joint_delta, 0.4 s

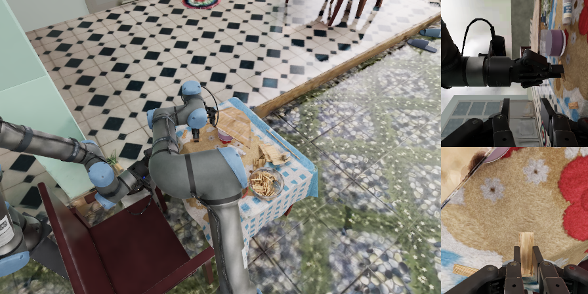R joints -53 -135 -66 -69 90 94, 689 -30 59, 0 0 -100, -85 -53 0, 16. L joints -119 -109 -125 -126 -104 269, 513 21 150, 96 -26 0, 0 0 -100, 37. Camera -53 -496 1087, 57 26 -78, 42 -91 0

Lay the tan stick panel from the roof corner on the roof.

R500501502500500500485 L500500500500500500499
